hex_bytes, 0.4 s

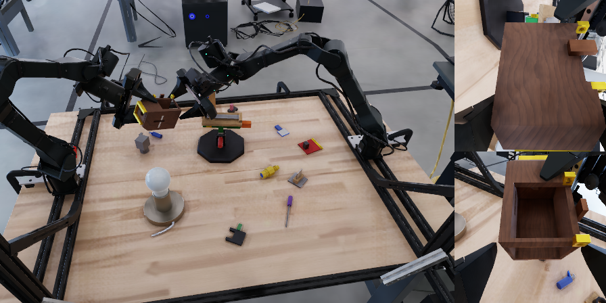R -154 556 782, -82 39 -43, -53 -20 82, 79. L -225 542 746, 90 40 -18, 42 -91 4, 72. Camera 726, 0 69 73, 100 0 0

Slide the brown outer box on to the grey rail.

7F17FC8808008008000068008008008008008009CB
